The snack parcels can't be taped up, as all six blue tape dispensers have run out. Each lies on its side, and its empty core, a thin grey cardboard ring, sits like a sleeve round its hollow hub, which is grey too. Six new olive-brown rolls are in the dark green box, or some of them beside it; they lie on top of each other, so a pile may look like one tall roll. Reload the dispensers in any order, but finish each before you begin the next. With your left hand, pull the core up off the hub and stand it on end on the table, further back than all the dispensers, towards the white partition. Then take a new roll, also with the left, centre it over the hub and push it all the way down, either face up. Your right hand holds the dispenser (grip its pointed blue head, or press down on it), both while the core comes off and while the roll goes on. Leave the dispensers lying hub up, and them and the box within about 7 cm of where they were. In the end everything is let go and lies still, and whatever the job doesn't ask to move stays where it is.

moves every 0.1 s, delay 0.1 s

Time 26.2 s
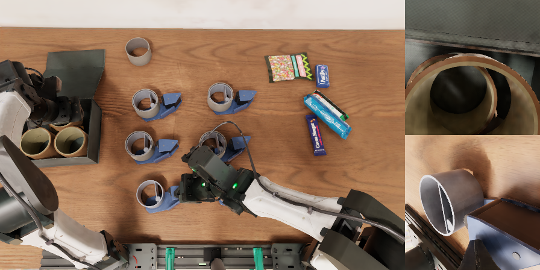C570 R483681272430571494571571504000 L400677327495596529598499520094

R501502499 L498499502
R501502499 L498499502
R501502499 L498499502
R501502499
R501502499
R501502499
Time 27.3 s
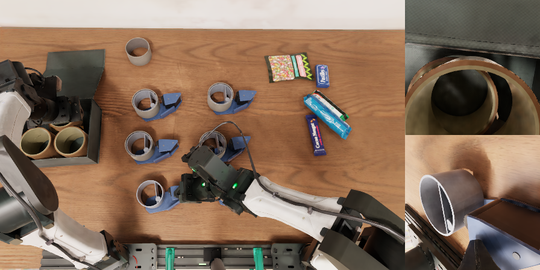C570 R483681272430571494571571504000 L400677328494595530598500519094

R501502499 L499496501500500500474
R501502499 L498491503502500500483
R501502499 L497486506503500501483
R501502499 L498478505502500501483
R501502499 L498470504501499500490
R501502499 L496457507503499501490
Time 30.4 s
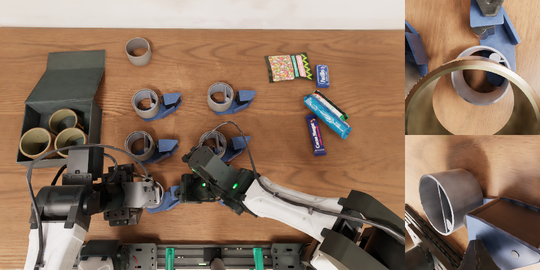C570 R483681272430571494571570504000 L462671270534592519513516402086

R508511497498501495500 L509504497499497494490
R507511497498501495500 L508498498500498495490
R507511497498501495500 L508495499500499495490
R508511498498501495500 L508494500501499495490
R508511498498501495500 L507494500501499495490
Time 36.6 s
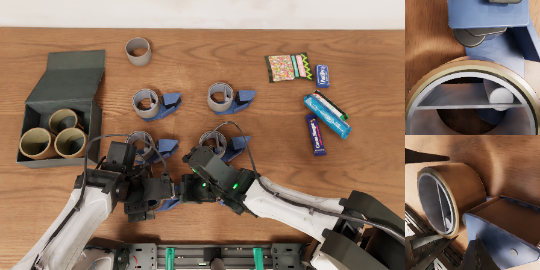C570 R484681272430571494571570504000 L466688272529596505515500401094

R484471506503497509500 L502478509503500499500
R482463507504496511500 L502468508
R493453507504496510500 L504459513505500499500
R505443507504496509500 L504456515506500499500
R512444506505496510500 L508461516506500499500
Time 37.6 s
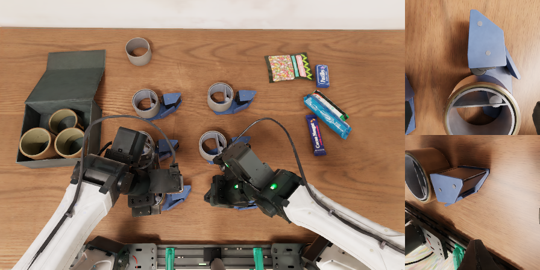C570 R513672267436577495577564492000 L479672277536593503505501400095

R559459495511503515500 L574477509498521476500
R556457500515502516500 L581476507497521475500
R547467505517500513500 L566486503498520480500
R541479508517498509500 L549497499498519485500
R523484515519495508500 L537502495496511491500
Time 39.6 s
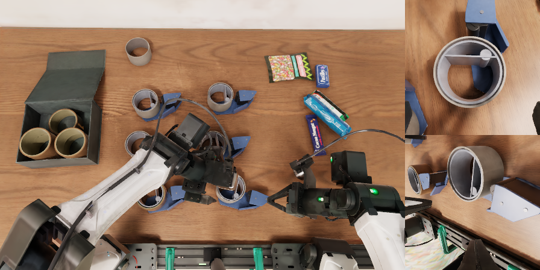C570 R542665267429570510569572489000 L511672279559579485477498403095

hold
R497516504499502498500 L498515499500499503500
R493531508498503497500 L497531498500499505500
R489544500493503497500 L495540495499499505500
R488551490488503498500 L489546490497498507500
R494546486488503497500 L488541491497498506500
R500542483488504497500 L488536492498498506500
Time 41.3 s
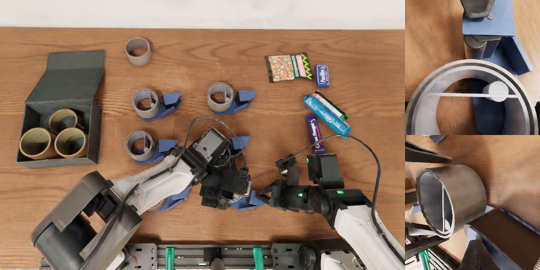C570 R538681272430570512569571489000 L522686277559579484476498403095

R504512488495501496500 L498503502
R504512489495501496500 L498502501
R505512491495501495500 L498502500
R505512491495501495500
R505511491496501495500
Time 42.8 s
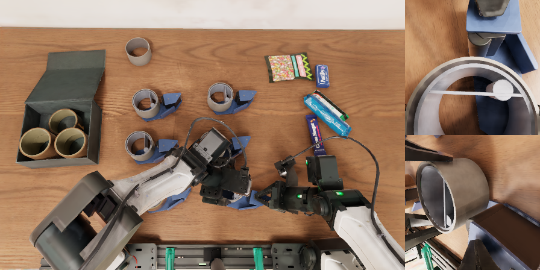C570 R537681271429570512569572489000 L522686277558580485477499403080

R506511492497501495500 L499494499501500499484
R506512492496501495500 L499485499500500500484
R506512492496501495500 L499478498
R506512492496501495500 L502467501
R507511495497501494500 L507458506502500498490
R508511496498502493500 L509452510504500497490
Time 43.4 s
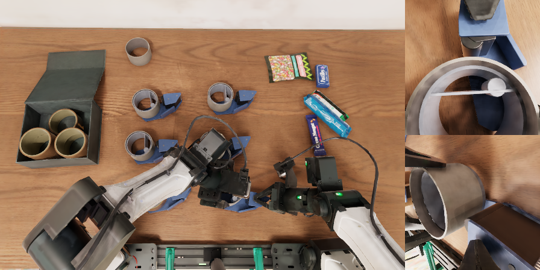C570 R537681269428568510567573488000 L520682275555582481477494403080

R509511497498502493500 L511451511505500495490
R509512497498502493500 L511459516504501494490
R509512497498502493500 L510467521502502494490
R508511497498502493500 L509473533502499494490
R508511497498502493500 L508478544502496495490
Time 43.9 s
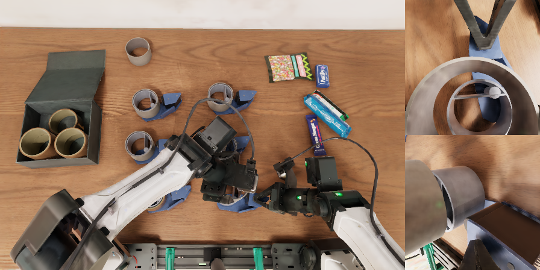C570 R537681269428568510567573488000 L523669281557581483477496403080

R509511497498502493500 L503485546502483498490
R509511497498502493500 L498489543502472499490
R508511497498502493500 L500487559501464500490
R508511497498502493500 L498484575499458501490
R509511497498502493500 L498481590499455501490
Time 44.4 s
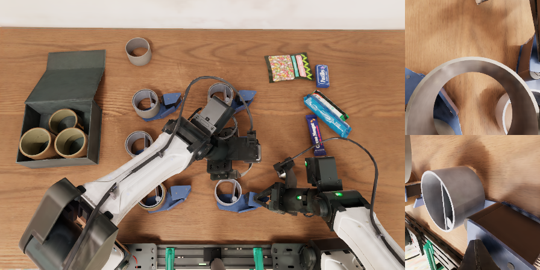C570 R537681269428568510567573488000 L524666298559580503506498400080

R509511497498502493500 L498481597500454501490
R508511497498502493500 L494485595498453502490
R508511497498502493500 L491486594498453502490
R509511497498502493500 L489486594498452502490
R509511497498502493500 L488485595499452502490
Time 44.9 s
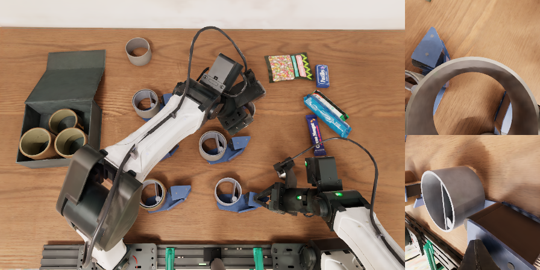C570 R537681269428568510567573488000 L527661336545583533562498421080

R508511497498502493500 L488486592501451502490
R508511497498502493500 L487486589503451502490
R509511497498502493500 L493491570504459501490
R509511497498502493500 L500495553506466500490
R508511497498502493500 L498508549507476498490
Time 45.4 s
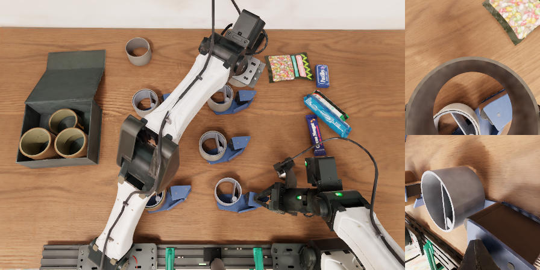C570 R537681269428568510567573488000 L528660362524584548590500456080

R508511497498502493500 L495518554511482496490
R509511497498502493500 L492547537505489499490
R509511497498502493500 L489569519499493503490
R508511497498502493500 L482571505495494505490
R508511497498502493500 L480564500495495506490
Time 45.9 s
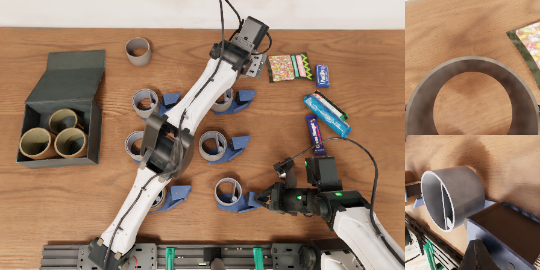C570 R537681269428568510567573488000 L532678373521580556594499466080

R509511497498502493500 L483536504499496503490
R509511497498502493500 L486512510502496501490
R508511497498502493500 L487500511502496501490
R508511497498502493500 L486499509502496501490
R509511497498502493500 L486499509502496501490
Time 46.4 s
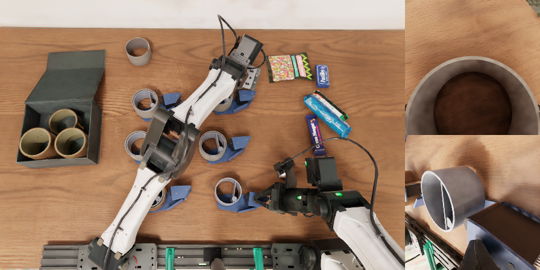C570 R537681269428568510567573488000 L531687372520581555594499466080

R509511497498502493500 L486499508501496502490
R509511497498502493500 L485499507500496502490
R509511497498502493500 L485498508501496502490
R508511497498501493500 L486498508501496502490
R508511497498502493500 L487499507501496502490
R509511497499502493500 L488498507501497502490
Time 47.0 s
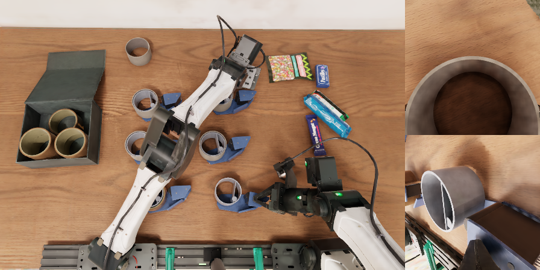C570 R537681269428568510567573488000 L529687373518581556595500469080

R509511497499502493500 L493498504
R509512497498502493500 L499499501
R509512497498502493500 L503498500
R508511497498502493500 L504499499
R508511497498502493500 L504499499
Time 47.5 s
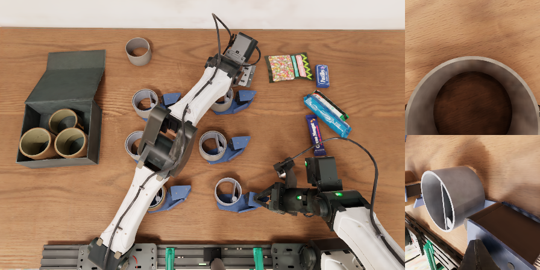C570 R537681269428568510567573488000 L527687375516581557595502470080

R509511497498502493500 L504499499
R509512497498502493500 L504499499
R509511497498502493500 L504499499
R508511497498501493500 L504499499
R508511497498501493500 L504499499
R509511497499502493500 L503499499
R508510498499502493500 L502499500
R508511497498501493500
R509511497498502493500
R508511497499502493500
R508510498499501493500
R509512497498502493500
R509511497498502493500
R508511497498502493500
R508511497498501493500
R509511497498502493500
R508510498499502493500
R508510498499501493500 L501500500500500499514
R509511497498502493500 L501500500499500499510
R509511497498502493500 L501501500499500499507
R508511497499501493500 L502502500
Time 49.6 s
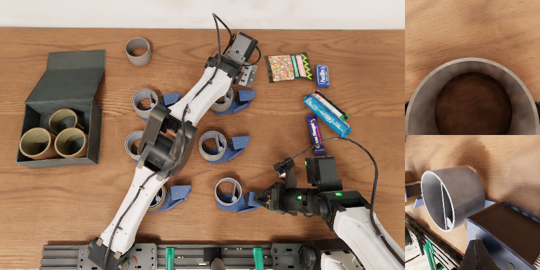C570 R537681269428568510567573488000 L527686375517580557595502470090

R508511497499501493500 L501497498498500501500
R509511497498502493500 L500491497497500501500
R509511497498502493500 L501480501
R508511497499502493500 L503475505
R508511497499502493500 L498477503501501498500
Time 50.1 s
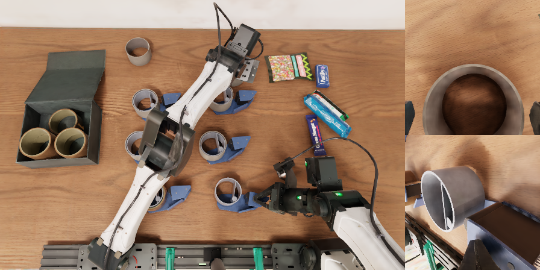C570 R537681269428568510567573488000 L527677375515582556595502470090

R509511497498502493500 L492483500503502497500
R509512497498502493500 L473490486499496499500
R509512497498501493500 L456477481500490499500
R508511497498501493500 L442467476500482498500
R508511497499502493500 L434468471499476497500
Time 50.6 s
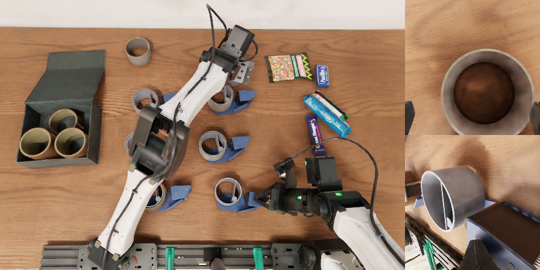C570 R537681269428568510567573488000 L518677370514582556597501474090

R508510498499502493500 L427474465498474498500
R509511497498502493500 L422481461498473498500
R509512497498501493500 L418483459498474499500
R508511497498501493500 L417483458498474499500
R508510498499502493500 L417483456498475499500
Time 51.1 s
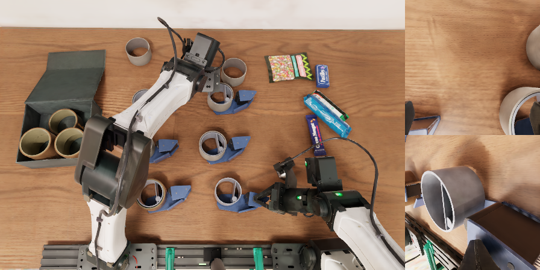C570 R537681269428568510567573488000 L489671353498585552600500504090

R508510498499502493500 L418485453497475500500
R509511497499501493500 L419487452496476500500
R509511497498501493500 L421489452496476499500
R508511497498501493500 L425491453497477498500
R508510498499502493500 L428492452496479497500
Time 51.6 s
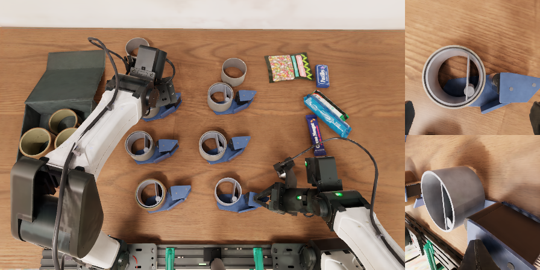C570 R537681269428568510567573488000 L457665336484588545594499534090

R508510498499502493500 L430493451495481498504
R509511497499502493500 L431493451495482498500
R509511497498501493500 L433494453496482498500
R509512497498501493500 L435495454496482498500
R508511497498502493500 L442491463498481499500
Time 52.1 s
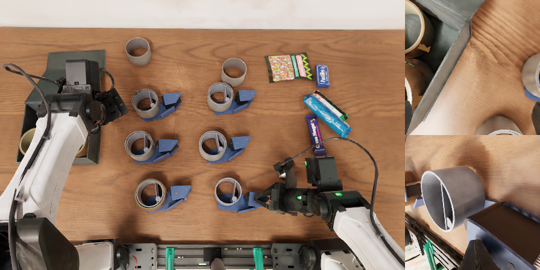C570 R537681269428568510567573488000 L423660317473590534578500563093

R508510498499502493500 L448486472500480501500
R509510498499502493500 L460499475499488500500
R509511497498501493500 L467508477498494500500
R508511497498501493500 L481510483
R508510498499502493500 L495513488499502500500
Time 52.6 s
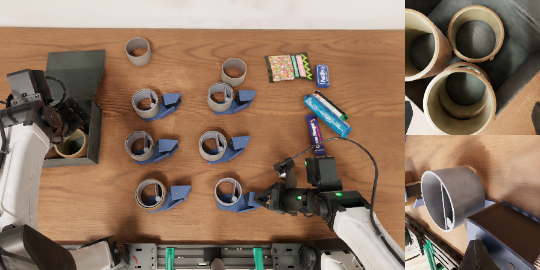C570 R537681269428568510567573488000 L408660310468591527567502574093

R508510498499502493500 L501509492
R509511497499501493500 L502506492
R509511497498502493500 L502503492
R508511497498502493500 L501502492
R508511497498502493500 L501503492
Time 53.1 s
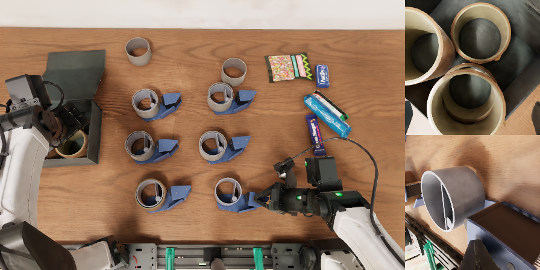C570 R537681269428568510567573488000 L408662310468591528569501572093

R509511497498501493500 L502503492
R509511497498501493500 L501502494
R508510498499501493500 L501501496
R508510498499502493500 L500501498
R508510498499502493500
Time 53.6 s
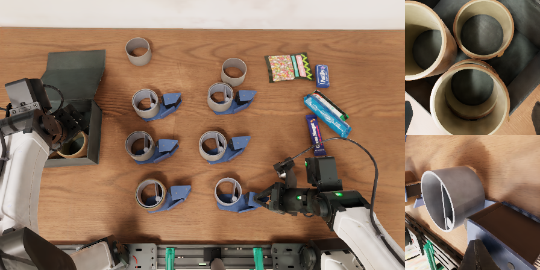C570 R537681269428568510567573488000 L409662308469591528569501572093

R509511497499501493500
R509511497498501493500
R508511497498501493500
R508510498499502493500
R509510498499502493500 L497501502497499497500
R508510498499501493500 L494502505496499495500
R508511497498501493500 L495510505496499496500
R509511497499501493500 L498517506
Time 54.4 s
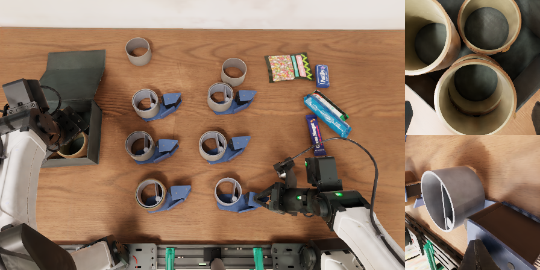C570 R537681269428568510567573488000 L408664307471593524568502573093

R508510498499501493500 L500517503
R508510498499502493500 L502520498
R508510498499502493500 L502516498497500498500
R509511497499501493500 L501512499
R509511497498501493500 L501510500
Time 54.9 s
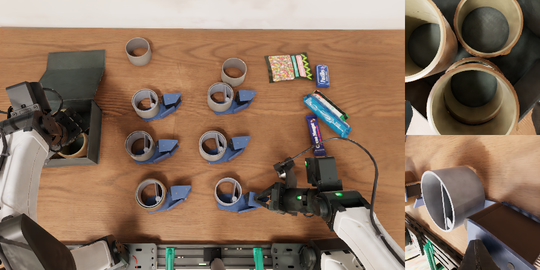C570 R537681269428568510567573488000 L408667308472592526568500573093

R508511497498502493500 L500509499
R508510498499502493500 L500509499
R509511498499502493500 L500509500
R509511497498501493500 L500507500
R509511497498501493500 L500504500
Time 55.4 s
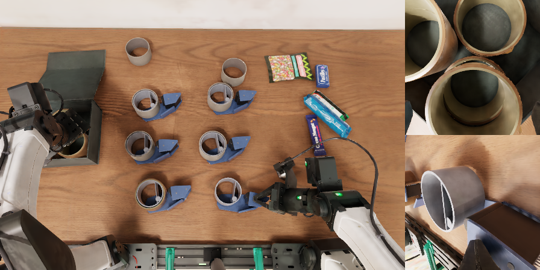C570 R537681269428568510567573488000 L408669308473593524568501573093

R508510498499502493500
R508510498499502493500
R509511497499502493500
R509511497498501493500
R508511497498501493500
R508511497498502493500
R508510498499502493500
R508511498499501493500 L500505500
R509511497498501493500 L501510499
R509511497498501493500 L502514497
R508510498499502493500 L502515496
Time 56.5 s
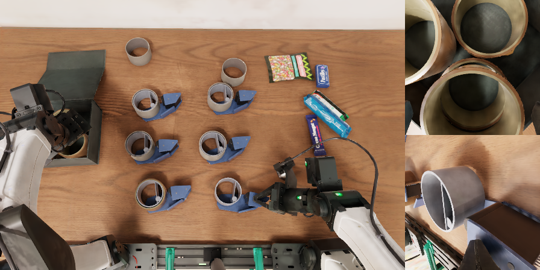C570 R537681269428568510567573488000 L408672308472593525568501573093

R508510498499501493500 L501514498
R509510498499502493500 L501514498
R508511497499501493500 L501511498
R508511497499501493500 L501507498
R509511497498502493500 L501503499
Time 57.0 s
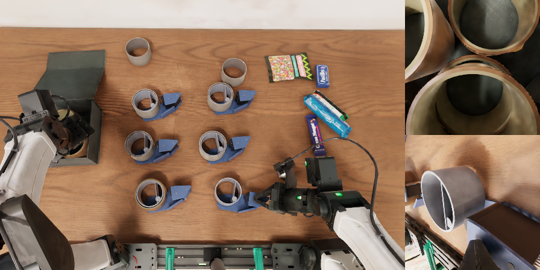C570 R537681269428568510567573488000 L408676308473593524568501573093

R509511497498501493500
R508511497499501493500
R508510498499501493500 L501502499
R508510498499502493500
R509510498499502493500
R509511497499501493500
R509511497498501493500
R508511497498502493500
R508510498499502493500
R508510498499502493500
R509511497498501493500
R509511497498501493500
R508511497499501493500
R508510498499501493500 L500497501501500501475
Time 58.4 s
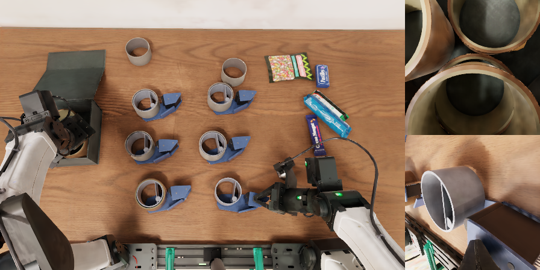C570 R537681269428568510567573488000 L408677307473593524568501573090

R508510498499502493500 L499495502501500501475
R508510498499502493500 L497488504503500502483
R509511497499501493500 L495481507504500502483
R509511497498502493500 L496473506504500502483
R508511497498501493500 L496464506503501502490
R508511497498502493500 L496451508504501502490
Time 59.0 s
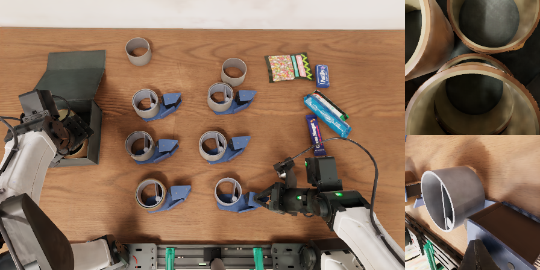C570 R537681269428568510567573488000 L408675307474594523568502573086

R509511497499502493500 L495440510506501503490
R509510498499501493500 L496440512508499504490
R509511497498501493500 L498445514509498504490
R508511497498502493500 L511464504506498504490
R508510498499501493500 L522479493503498504490
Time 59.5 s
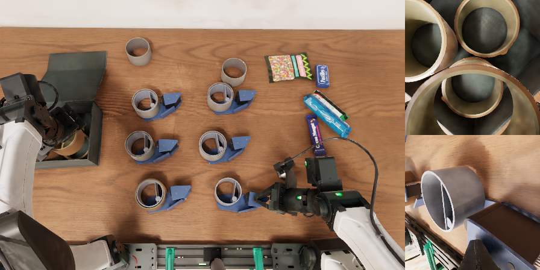C570 R537681269428568510567573488000 L409662308474594522568501573086

R509510498499502493500 L529484495505508504490
R508511498499501493500 L528488496506517503490
R508511497499501493500 L527490496507529503490
R508511497499501493500 L531490496507540503490
R509510498499501493500 L547492490506548504490
